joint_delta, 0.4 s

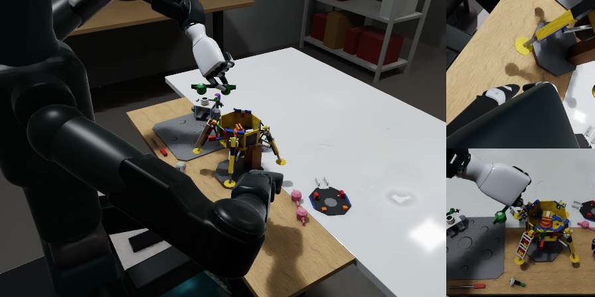R joints -48 -67 71 -11 -22 -2 6, 401 -207 82, 4 59 -81, 85 40 34, 3, tips -32 70 211, -23 93 204, -28 67 143, -46 80 131, -69 90 130. L joints -108 42 -112 12 78 -19 49, 486 43 262, 39 -31 -87, -58 -81 3, 27, tips 7 70 218, 1 117 214, 16 74 153, 34 84 140, 58 94 142. Camera -34 -789 747, 42 69 -58, 85 -52 -1

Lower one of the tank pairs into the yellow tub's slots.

R500500500500500500500497t500499500i500500500m500500500 L479408471561485505513473
